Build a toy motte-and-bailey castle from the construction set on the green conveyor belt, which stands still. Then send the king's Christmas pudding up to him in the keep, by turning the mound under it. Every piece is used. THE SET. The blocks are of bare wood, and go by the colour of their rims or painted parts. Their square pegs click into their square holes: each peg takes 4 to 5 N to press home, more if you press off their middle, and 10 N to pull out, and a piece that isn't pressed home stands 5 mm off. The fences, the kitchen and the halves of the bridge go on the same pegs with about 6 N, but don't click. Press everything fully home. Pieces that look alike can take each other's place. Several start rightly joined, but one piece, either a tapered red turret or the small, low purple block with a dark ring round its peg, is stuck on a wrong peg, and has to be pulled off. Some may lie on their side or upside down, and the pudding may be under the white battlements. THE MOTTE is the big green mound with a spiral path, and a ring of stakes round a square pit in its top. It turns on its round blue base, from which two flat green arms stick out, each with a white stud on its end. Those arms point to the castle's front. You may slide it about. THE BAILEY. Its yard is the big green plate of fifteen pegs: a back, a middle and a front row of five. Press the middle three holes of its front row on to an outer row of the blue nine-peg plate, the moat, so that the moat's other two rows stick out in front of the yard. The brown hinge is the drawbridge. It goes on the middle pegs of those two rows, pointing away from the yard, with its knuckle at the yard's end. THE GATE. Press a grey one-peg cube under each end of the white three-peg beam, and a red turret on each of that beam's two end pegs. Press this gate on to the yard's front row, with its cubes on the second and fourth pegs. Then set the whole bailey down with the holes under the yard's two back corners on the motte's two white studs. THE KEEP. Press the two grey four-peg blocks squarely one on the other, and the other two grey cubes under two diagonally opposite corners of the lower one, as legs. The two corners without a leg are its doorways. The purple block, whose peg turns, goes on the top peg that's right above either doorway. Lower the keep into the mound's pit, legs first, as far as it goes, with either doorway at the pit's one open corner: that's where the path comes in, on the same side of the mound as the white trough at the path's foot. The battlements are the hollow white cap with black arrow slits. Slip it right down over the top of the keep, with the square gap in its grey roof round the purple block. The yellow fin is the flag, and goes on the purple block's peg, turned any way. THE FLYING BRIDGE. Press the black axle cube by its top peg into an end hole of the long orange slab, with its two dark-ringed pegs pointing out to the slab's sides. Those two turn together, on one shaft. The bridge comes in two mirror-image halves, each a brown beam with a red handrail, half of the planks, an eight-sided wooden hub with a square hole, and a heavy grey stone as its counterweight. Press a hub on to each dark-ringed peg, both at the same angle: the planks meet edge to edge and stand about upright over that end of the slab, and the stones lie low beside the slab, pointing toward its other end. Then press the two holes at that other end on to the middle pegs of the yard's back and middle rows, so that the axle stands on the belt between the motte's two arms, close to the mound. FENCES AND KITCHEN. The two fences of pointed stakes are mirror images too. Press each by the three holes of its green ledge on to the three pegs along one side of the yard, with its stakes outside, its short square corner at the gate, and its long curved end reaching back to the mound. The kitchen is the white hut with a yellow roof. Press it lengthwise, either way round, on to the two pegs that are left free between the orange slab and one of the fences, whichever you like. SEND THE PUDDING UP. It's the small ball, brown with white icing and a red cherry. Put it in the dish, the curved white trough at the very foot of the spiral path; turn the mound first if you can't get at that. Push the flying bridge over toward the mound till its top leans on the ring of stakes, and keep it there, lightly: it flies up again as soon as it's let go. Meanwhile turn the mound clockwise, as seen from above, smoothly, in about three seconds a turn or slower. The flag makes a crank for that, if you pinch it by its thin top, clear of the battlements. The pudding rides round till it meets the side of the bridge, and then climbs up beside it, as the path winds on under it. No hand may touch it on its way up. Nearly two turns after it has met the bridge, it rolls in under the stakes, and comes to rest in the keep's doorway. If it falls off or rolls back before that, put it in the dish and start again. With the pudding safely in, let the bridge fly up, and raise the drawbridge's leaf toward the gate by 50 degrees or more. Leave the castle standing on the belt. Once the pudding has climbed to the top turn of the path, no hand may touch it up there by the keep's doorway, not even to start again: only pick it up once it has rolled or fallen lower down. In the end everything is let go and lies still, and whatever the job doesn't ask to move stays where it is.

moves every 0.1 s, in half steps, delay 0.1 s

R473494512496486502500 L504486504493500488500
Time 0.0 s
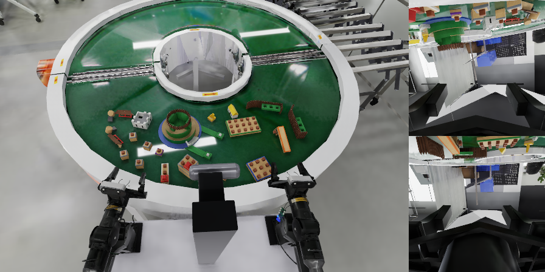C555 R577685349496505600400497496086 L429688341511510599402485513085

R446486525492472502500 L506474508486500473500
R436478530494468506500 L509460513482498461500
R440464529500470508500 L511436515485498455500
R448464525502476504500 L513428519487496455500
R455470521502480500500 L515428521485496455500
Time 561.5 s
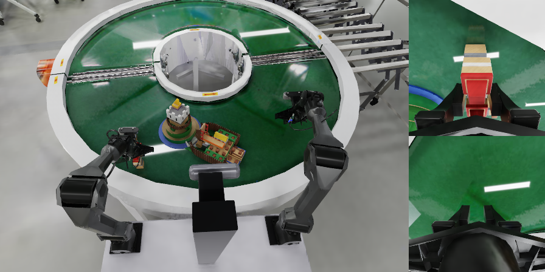C555 R595697407504595532400506495023 L423717374496594535400499492031

L501486514510500499490
L503486514510500499490
L503486514510500499490
L503486514510500499490
L503486514510500497490
L503486514510500497490
L507476522514500495490
L510466529520500493490
L510466529520500493490
L508468529518500495490
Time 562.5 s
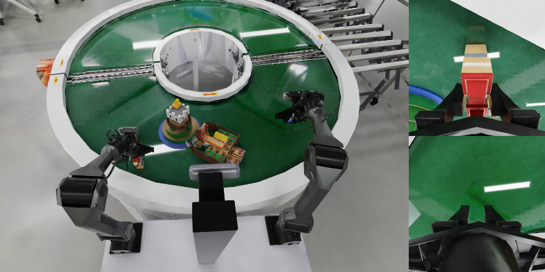C555 R595697407504595532400506495023 L423717374497594535400499493031

L501480516512498499490
L498490508506498500490
L497488510506498500490
L499488510508500498490
L501488512508500498490
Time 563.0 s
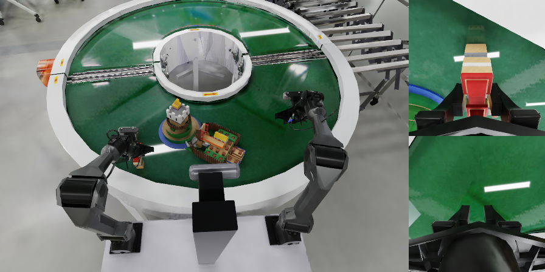C555 R595697407504595532400506495023 L423717374496594535400499492031

L501486514508500498490
L501486514508500498490
L501486514510498499490
L501486514510498499490
L501486514510500499490
L503486514510500497490
L503486514510500497490
L503486514510500499490
L503486514510500499490
L503486514510500497490
L507476522514500495490
L508468529520500493490
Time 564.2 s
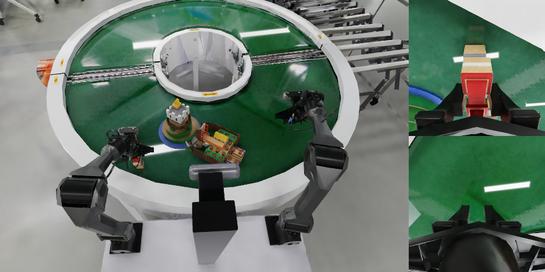C555 R595697407504595532400506495023 L423717374496594535400499493031

L508468529520498493490
L507470526518498495490
L503480516512498499490
L500490508506500500490
L498488508506498500490
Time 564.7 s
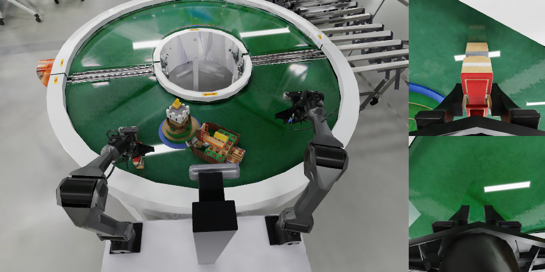C555 R595697407504595532400506495023 L423716375497593536400500492031

L499488510506500498490
L501488512508500498490
L501486514510500499490
L501486514510500499490
L501486514510498499490
L503486514510498499490
L503486514510500499490
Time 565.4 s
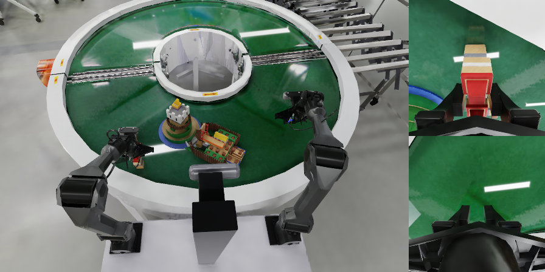C555 R595697407504595532400506495023 L423717374496594535400499492031

L503486514510500497490
L503486514510500497490
L503486514510500497490
L505486514510500497490
L505486514510500497490
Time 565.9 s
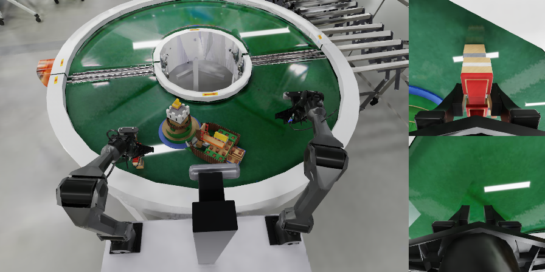C555 R595697407504595532400506495023 L423717374496594535400499492031

L509478521514500495490
L512468527518500493490
L510470527518500493490
L509470525518500495490
L503480518512500499490
L497488510506498500490
L497488510508498500490
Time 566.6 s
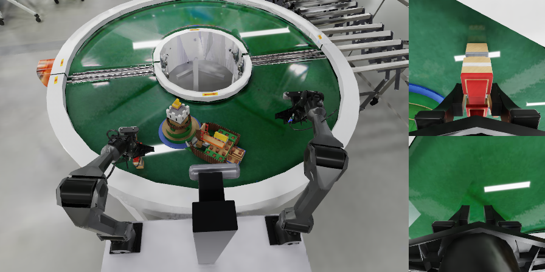C555 R595697407504595532400506495023 L423717374497593535400500492031

L499488510508498498490
L501486514508500498490
L503486514508500498490
L501486512508500498490
L503486514510500499490
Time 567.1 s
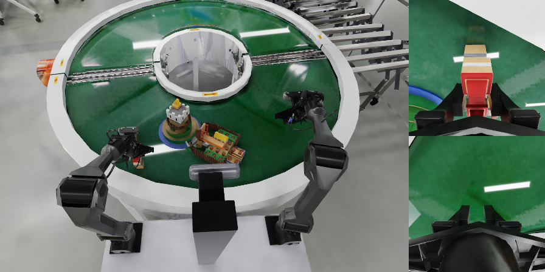C555 R595697407504595532400506495023 L423717374496594535400499492031

L503484514510500499490
L503484514510500497490
L503484514510500497490
L503484514510500499490
L503484514510500499490
L503484514510498497490
L503484514510500497490
L503484514510500497490
L503484514510500499490
L503484514510498497490
L503484514510498497490
L503484514510500497490
L503484514510500499490
L503484514510500499490
L503484514510498497490
L503486514510498497490
L503484514510498497490
L503484514510500499490
L503484514510500499490
L503484514510498497490
L503484514510498497490
L503484514510498497490
L505472522514498497490
L506458528520498495490
L505464524518498495490
L503468520514500497490
L503472520514500497490
L505472520514498497490
L505472520514498497490
L505472520514498497490
L505472520514500497490
L505472520514500497490
L503472520514500497490
L503472520514500497490
L505472520514500497490
L505472520514500497490
L505472520514498497490
L505472520514498497490
L503472520514498497490
L503472520514500497490
L505472520514500497490
L505472520514500497490
L505472520514498497490
L503472520514498497490
L503472520514500497490
L505472520514500497490
L505472520514500497490
L505474520512500497490
L503476518512500497490
L503478518512498497490
L503480516510498497490
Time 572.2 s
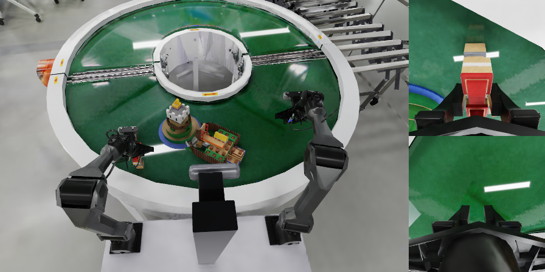C555 R595697407504595532400506495023 L423716374496593535400499492031

L503482516510498497490
L503482514510500499490
L503484514508500498490
L503486514508500498490
L503486514508498496490
L503484516510498497490
L503484516510500497490
L503484516510500499490
L503484516510500499490
L503484516510498497490
L503484516510498497490
L503484516510500497490
L503484516510500499490
L503484516510500499490
L503484516510498497490
L503484516510498497490
L503484516510500497490
L505482522514500497490
L506482528518500497490
L506482530520498495490
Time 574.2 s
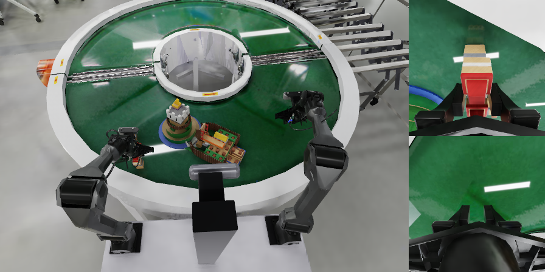C555 R595697407504595532400506495023 L423716374496594535400499493031

L505484526518498497490
L505486520514498497490
L505486518512500497490
L505486516512500497490
L505484516512500497490
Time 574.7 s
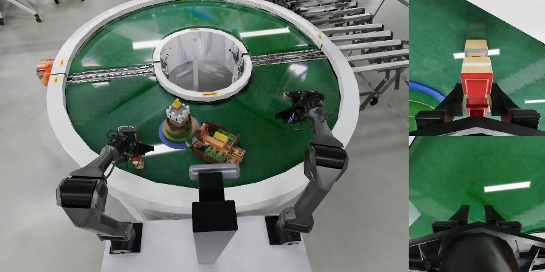C555 R595697407504595532400506495023 L423716375496592538400500492031

L505484516512500497490
L505484518512500497490
L505484518512500497490
L505484518512500497490
L503484518512500497490
L505484518512500497490
L503486514510500499490
L503488512508500498490
L503488512508500498490
L501488512508500498490
L501488510508500498490
L501488510508500498490
L501488512508500498490
L501488512508498498490
L501488510508500498490
L501488512508500498490
L501488512508500498490
L501488512508500498490
L503488512508500498490
L503486512508500498490
L501488512508498498490
L501488510508498498490
L501488512508500498490
L503488512508500498490
L503486512508500498490
L501486512508500498490
L501488510508500498490
L501488512508500498490
L501488512508500498490
L501488512508500498490
L501488512508500498490
L503488512508500498490
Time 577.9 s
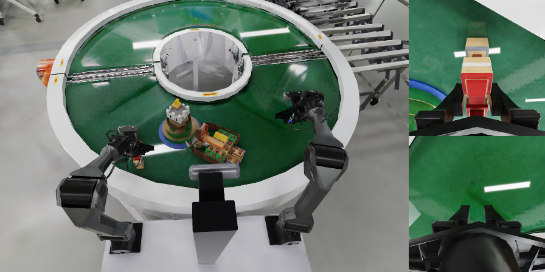C555 R595697407504595532400506495023 L423716376497592540400500492031

L503488510508500498490
L502490506506498498490
L502492504
L502492504
L502492504
L502492504
L502492504
L502492504
L502492504
L502492504
L502492502
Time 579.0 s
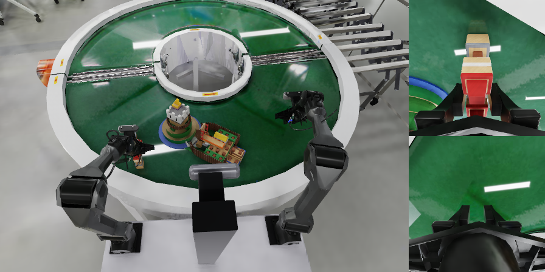C555 R595697407504595532400506495023 L423715377497591541400500492031

L500494502
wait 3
L499510488494504504490
L495522478488506505490
L495520480490504505490
L497516484490504503490
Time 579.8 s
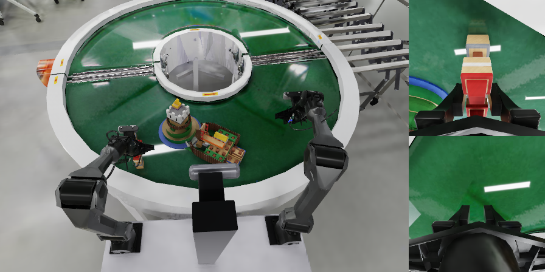C555 R595697407504595532400506495023 L423716377497591541400500492031

L500498500500500500490
L503484514506498496490
L503486512506498498490
L501488512
L501490510
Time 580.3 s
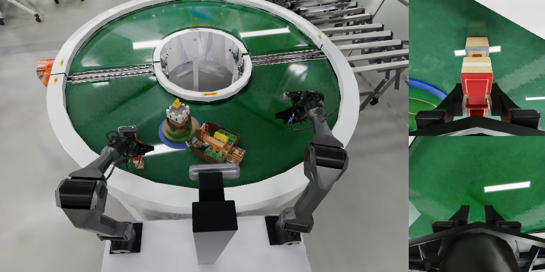C555 R595697407504595532400506495023 L423716376497591541400500492031

L502492508
L502492508
L502492508
L502492508
L502492508
L502492506
L502494504
hold
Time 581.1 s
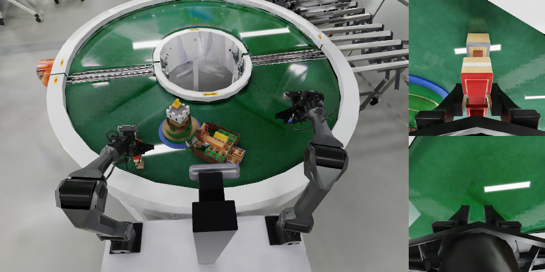C555 R595697407504595532400506495023 L423715377497591542400501491031

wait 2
L498508492494504502490
L497520482488506505490
L497518484490504505490
L497516486492504504490
L500504498498500500490
L502494506504496496490
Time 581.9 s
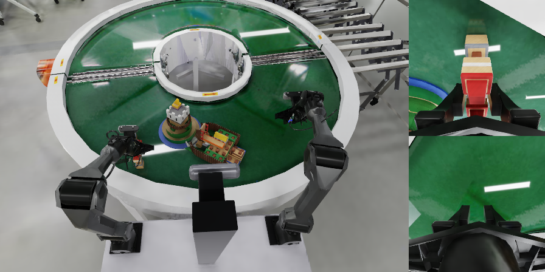C555 R595697407504595532400506495023 L423715377497591541400499493031

L502496506504496496490
L502496506
hold
hold
hold
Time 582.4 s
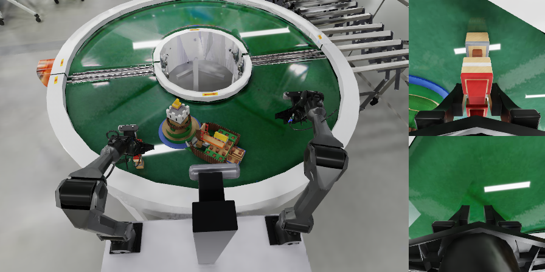C555 R595697407504595532400506495023 L423714377497591542400500493031

L503512490494500498490
L501524478488500497490
L501522480488500497490
L499520482488500499490
L496508494496500502490
L494496506504500502490
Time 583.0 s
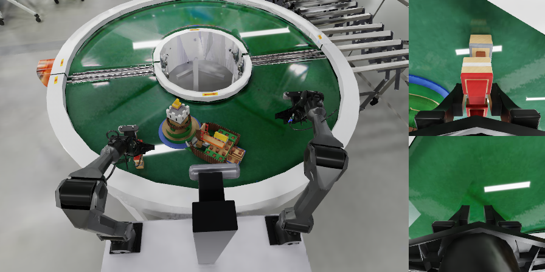C555 R595697407504595532400506495023 L424715377498591541400502492031

L494496506
L496498506
L496500502
L494500502
L494500500
L496500500
L496500500
L494500500
L494500500
L496500500
L496500500
L494500500
L496500500
L496500500
L496500500
L494500500
L496500500
L496500500
L496500500
L496500500
L496500500
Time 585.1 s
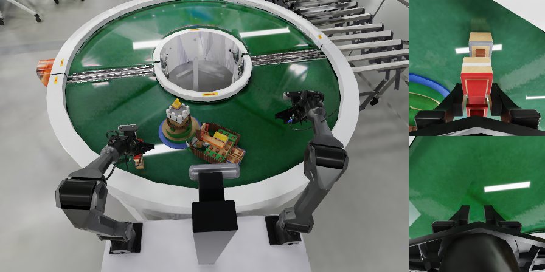C555 R595697407504595532400506495023 L424714377498591542400502492031

L496500500
hold
L494500498
L494500494
L496502494
L498506494
L498510494
L498512494
L498514492
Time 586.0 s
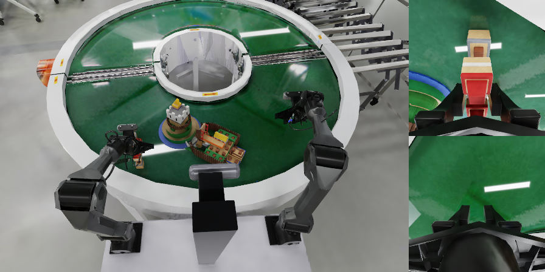C555 R595697407504595532400506495023 L423713378498590544400502491031

L499516490
L499518488
L501518488
L503516488
L503514488
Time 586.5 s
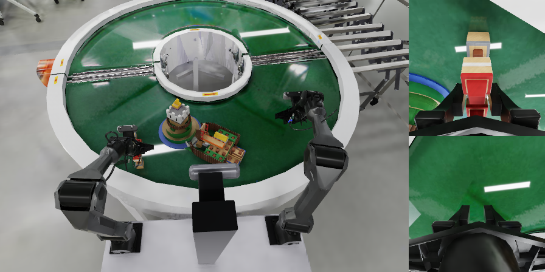C555 R595697407504595532400506495023 L423714377498590544400502492031

L501512486
L501510486
L497510490
L494510494
L494510498
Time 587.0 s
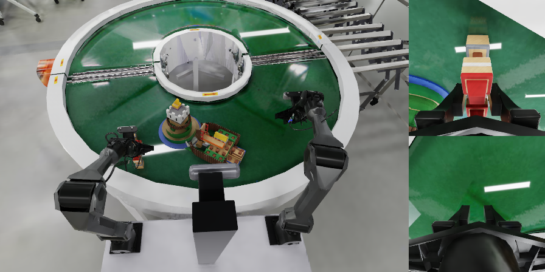C555 R595697407504595532400506495023 L423715376498590544400501492031

L494510502
L500510504
L506508504
L510508501
L512510497
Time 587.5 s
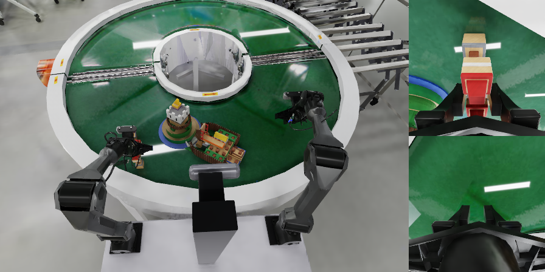C555 R595697407504595532400506495023 L422715377497590544400501492031

L510510495
L507510490
L501532476486500501490
L500554460478500501490
L499566442468500500490
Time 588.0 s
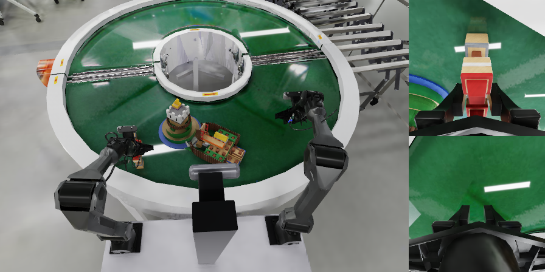C555 R595697407504595532400506495023 L423716376497591542400501491031

L500572432462498500490
L500564436466498500490
L500562438468498500490
L497562440468500502490
L499546456476500501490
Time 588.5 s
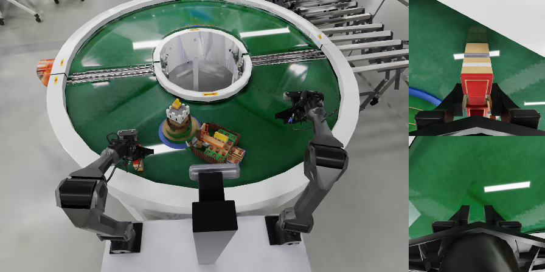C555 R595697407504595532400506495023 L423719373497593537400501490031

L499526476488502501490
L502510496498502500490
L501492512506502500490
L503476526514502501490
L503480522512502501490
L503490514508502500490
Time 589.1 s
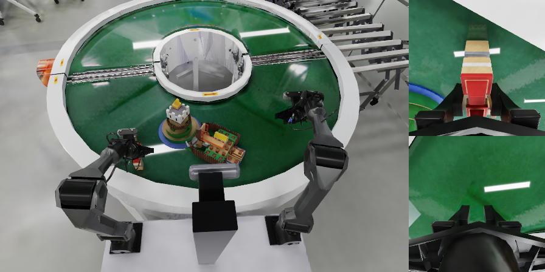C555 R595697407504595532400506495023 L423717375497591541400501491031

L502498504
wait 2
L502502498
L502502500
L502504498
L502504498
L502504498
L502504498
L502504498
L502504498
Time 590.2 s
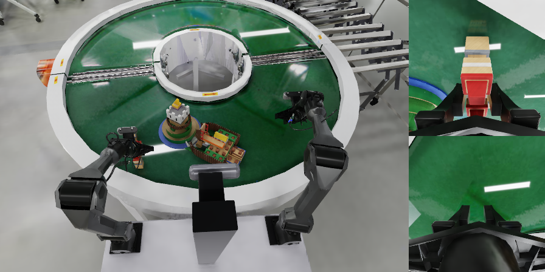C555 R595697407504595532400506495023 L423716376497590543400501491031

L502500496
L500494496502500502490
L500494496
L502498496
L502504494
L502506492
L505506490
